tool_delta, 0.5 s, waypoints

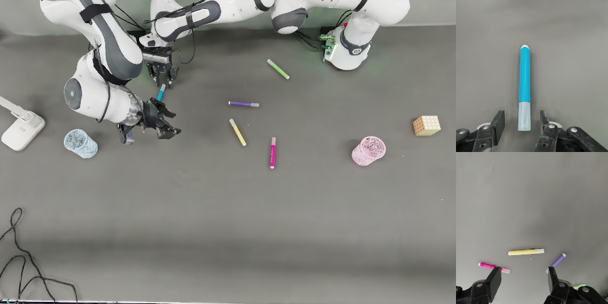R -209 829 410, 49 85 20, -36 -2 93, 58. L -329 1037 703, -15 82 -56, -97 -2 22, 45. Camera 1057, -3 94 34, 100 4 0

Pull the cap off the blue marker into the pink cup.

R499500499500500500501 L499502502500500500501
